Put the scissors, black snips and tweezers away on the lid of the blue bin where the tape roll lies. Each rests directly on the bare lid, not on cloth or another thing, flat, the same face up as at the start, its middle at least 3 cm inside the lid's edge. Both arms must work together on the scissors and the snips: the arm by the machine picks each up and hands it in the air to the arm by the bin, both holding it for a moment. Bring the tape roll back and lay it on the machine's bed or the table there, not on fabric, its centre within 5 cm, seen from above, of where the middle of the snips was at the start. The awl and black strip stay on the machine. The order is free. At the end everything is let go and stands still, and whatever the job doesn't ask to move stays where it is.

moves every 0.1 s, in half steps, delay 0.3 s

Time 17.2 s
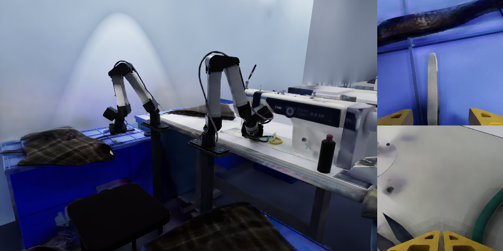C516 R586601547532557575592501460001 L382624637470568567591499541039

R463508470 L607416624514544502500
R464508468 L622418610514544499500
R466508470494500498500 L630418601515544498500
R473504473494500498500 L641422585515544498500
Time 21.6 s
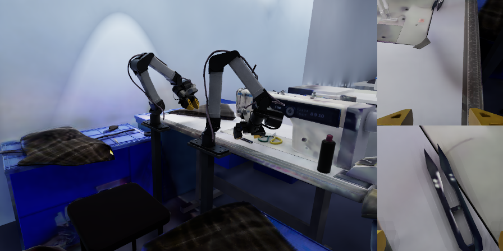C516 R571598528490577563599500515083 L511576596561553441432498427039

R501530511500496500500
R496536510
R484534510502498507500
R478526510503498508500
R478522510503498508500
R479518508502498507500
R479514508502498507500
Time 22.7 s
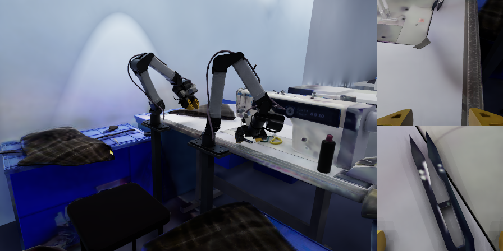C516 R574602528492577563599498515083 L511576596561553442432498427039

R492506506
R495504503
R494504500499498501460
R496504499499498501460
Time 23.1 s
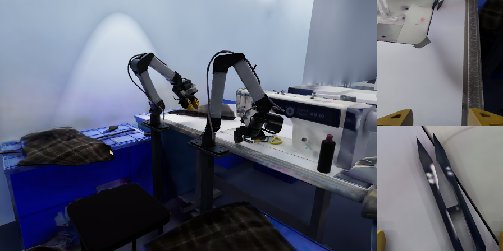C516 R572603529490576564599500515083 L511576596561554442432498427039

R497504497497500500460
R498504496496500499460
R498504496497500500468
R498504493496498499481
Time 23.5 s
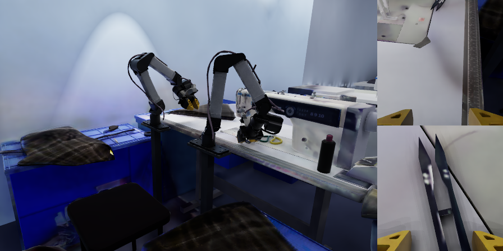C516 R571603530489575565599501515032 L511576596561554442432498427039

R498504493494498500482
R498504493496498499482
R500504494
R498502496
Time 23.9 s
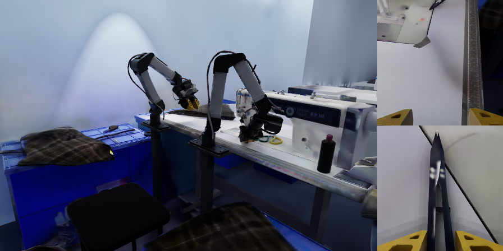C516 R571603530489575565599500515019 L511576596561554442432498427039

R498502496
R498502496
R498502496
R498502496
R498502496
R498502496
R496490496
R493478493
R475464507499496499490
R463452524501494496490
R437448556505492494490
R416450580510490495490
R394452596510492501490
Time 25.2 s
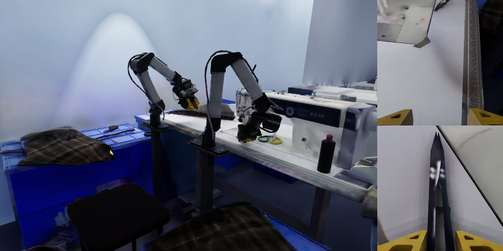C516 R566600529486578560598503519019 L511576596561554442432498427039

R387452603513496506490
R382452609513500512490
R381452611513504519490
R387452613507502525490
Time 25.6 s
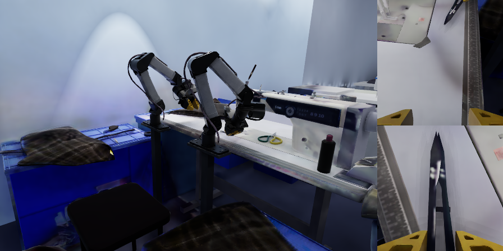C516 R549595542483581556594495535019 L511576596561554442432498427039

R397454614499500528490
R418456617492492527490
R443444631494482522490
R463438627500478516490
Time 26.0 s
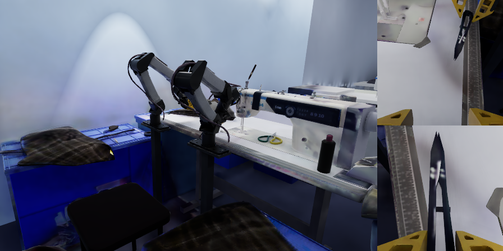C516 R530590561476578558587490549019 L511576596561554442432498427039

R468440615506472511490
R475448577510480509490
R479458545510486509490
R480464522510490509490
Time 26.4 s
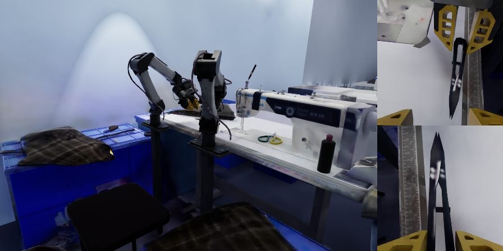C516 R523586579465581548581500558019 L511576596561554442432498427039

R483464519510490509490
R483464519512492511490
R484464521512492511490
R484470518510492509490
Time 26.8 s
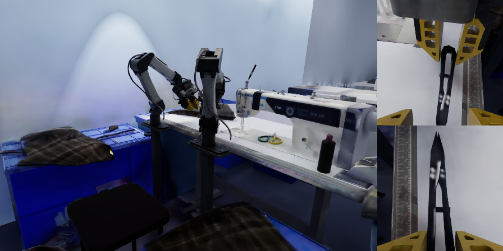C516 R523586582464581547580501560019 L511576596561554442432498427039

R487478512506494508490
R490490505503496505490
R494498500
hold
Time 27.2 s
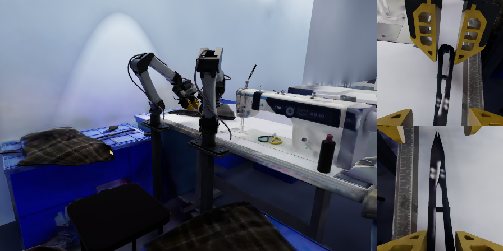C516 R521581584461578549578500562019 L511576596561554442432498427039

hold
hold
hold
hold
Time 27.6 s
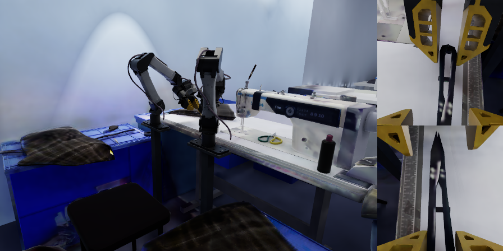C516 R520581585459577549577501563019 L511576596561554442432498427039

L501516496500506500500
L504534490500512500500
L502538486500516500500
L501532487501516499500
L501514493502510494500
L500504494502506494500
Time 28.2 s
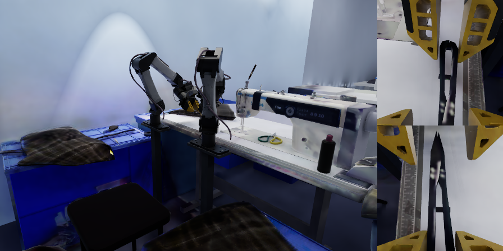C516 R520581585459577549577501563019 L512580595558554439429496429039

L501498496501504496500
L501496496501504496500
L501496499
L501496499
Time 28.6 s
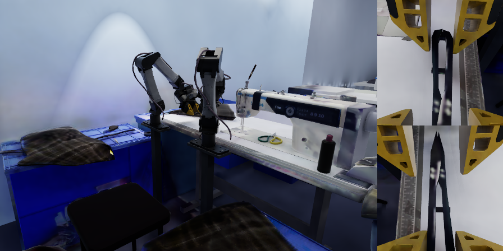C516 R520581585459577549577501563019 L512583594556555437427496432039

L501496499
L501496499
L501496499500502497460
L500496500499500499460
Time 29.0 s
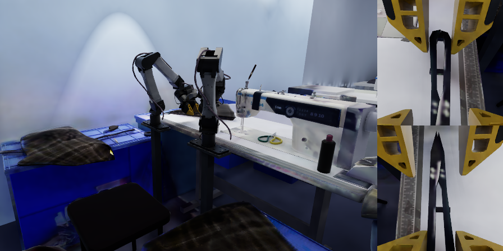C516 R520581585459577549577501563019 L512583594556554437426498433039

L500498500500500500485
L500498500500500500488
L500498500500500500488
L500498500500500500488
